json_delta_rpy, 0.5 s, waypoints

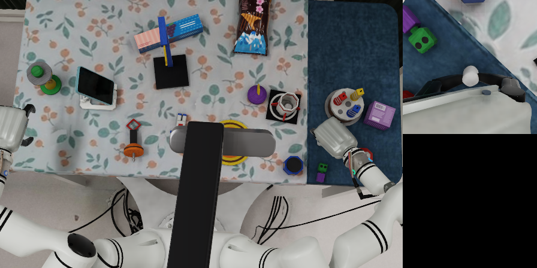R 350 -363 14, 1 0 -100, 73 68 1, 14, tips -4 83 127, -2 122 133, -12 91 82, -30 90 78, -49 95 76. L 324 443 185, 23 -29 -93, 96 -6 26, 64, tips 16 56 135, 17 137 142, 22 87 83, 39 88 76, 57 95 71. Camera 70 -19 1449, 20 1 -98, 5 -100 0

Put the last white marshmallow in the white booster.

{"right": {"position": {"x": 2.7, "y": 1.0, "z": 17.9}, "rotation": {"roll": -0.1, "pitch": 0.0, "yaw": 0.1}, "grip": 0.13}, "left": {"position": {"x": 0.0, "y": -0.2, "z": 0.1}, "rotation": {"roll": 0.0, "pitch": 0.1, "yaw": 0.1}, "grip": 0.65, "thumb": {"thumb_x": 0.0, "thumb_y": 0.2, "thumb_z": 0.0}, "index": {"index_x": 0.1, "index_y": -0.9, "index_z": -0.1}, "middle": {"middle_x": 0.0, "middle_y": 0.0, "middle_z": -0.1}}}
